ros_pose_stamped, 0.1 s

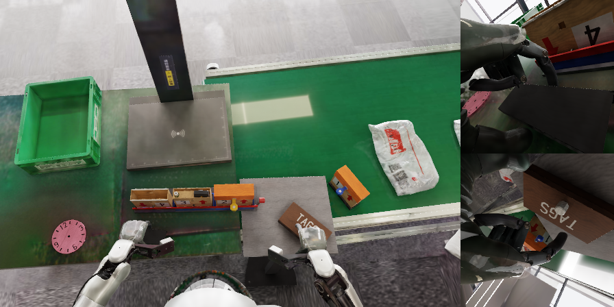R 287 -281 96, 3 -8 -100, 99 12 2, 87, tips 23 96 127, 21 197 117, 2 108 56, -15 114 66, -36 110 60. L 336 276 54, 1 -2 -100, -99 15 -1, 51, tips 21 -105 128, 23 -168 128, 2 -109 60, -15 -115 69, -37 -114 64. Camera 73 -34 1300, 43 -1 -90, -3 -100 -1
right_pose: {position: {x: 0.2873, y: -0.2814, z: 0.0955}, orientation: {x: 0.662, y: 0.749, z: -0.020, w: 0.038}}
right_gripper: {position: 0.0873}
right_thumb: {thumb_x: 0.0230, thumb_y: 0.0957, thumb_z: 0.1272}
right_index: {index_x: 0.0212, index_y: 0.1966, index_z: 0.1173}
right_middle: {middle_x: 0.0018, middle_y: 0.1076, middle_z: 0.0562}
right_ring: {ring_x: -0.0149, ring_y: 0.1143, ring_z: 0.0657}
right_little: {little_x: -0.0360, little_y: 0.1099, little_z: 0.0604}
left_pose: {position: {x: 0.3365, y: 0.2763, z: 0.0537}, orientation: {x: 0.651, y: -0.759, z: 0.010, w: 0.004}}
left_gripper: {position: 0.0514}
left_thumb: {thumb_x: 0.0215, thumb_y: -0.1049, thumb_z: 0.1279}
left_index: {index_x: 0.0226, index_y: -0.1685, index_z: 0.1277}
left_middle: {middle_x: 0.0017, middle_y: -0.1091, middle_z: 0.0602}
left_ring: {ring_x: -0.0148, ring_y: -0.1149, ring_z: 0.0687}
left_little: {little_x: -0.0369, little_y: -0.1143, little_z: 0.0644}

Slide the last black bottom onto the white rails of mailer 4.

right_pose: {position: {x: 0.2872, y: -0.2814, z: 0.0955}, orientation: {x: 0.662, y: 0.748, z: -0.019, w: 0.039}}
right_gripper: {position: 0.0907}
right_thumb: {thumb_x: 0.0229, thumb_y: 0.0963, thumb_z: 0.1269}
right_index: {index_x: 0.0213, index_y: 0.1963, index_z: 0.1174}
left_pose: {position: {x: 0.3412, y: 0.2881, z: 0.0638}, orientation: {x: 0.652, y: -0.758, z: 0.013, w: 0.007}}
left_gripper: {position: 0.0040}
left_index: {index_x: 0.0226, index_y: -0.1684, index_z: 0.1277}
left_middle: {middle_x: 0.0017, middle_y: -0.1091, middle_z: 0.0601}
